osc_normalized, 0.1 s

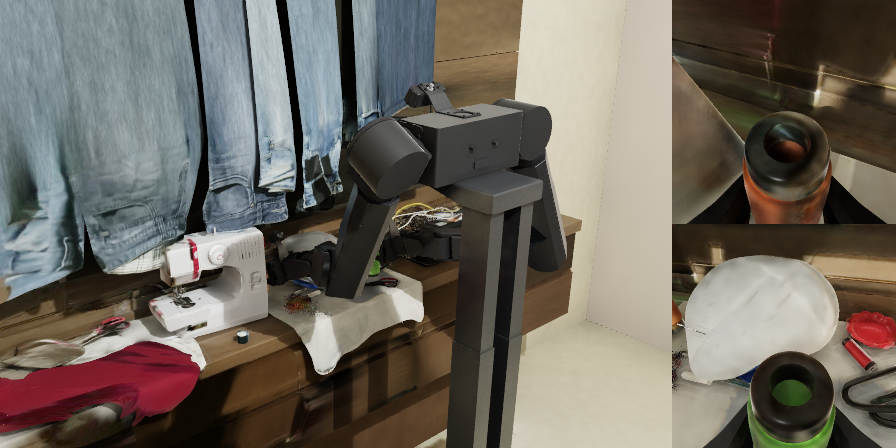R 432 -163 124, 91 24 -33, 25 -97 0, 39. L 592 100 75, 86 37 -34, 40 -92 1, 39. Camera -986 1161 906, 72 -61 -34, -64 -76 0

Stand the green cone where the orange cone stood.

[0.000, 0.000, 0.000, 0.000, 0.000, 0.000, 0.45, -0.007, -0.011, 0.001, -0.015, -0.013, 0.019, 0.45]
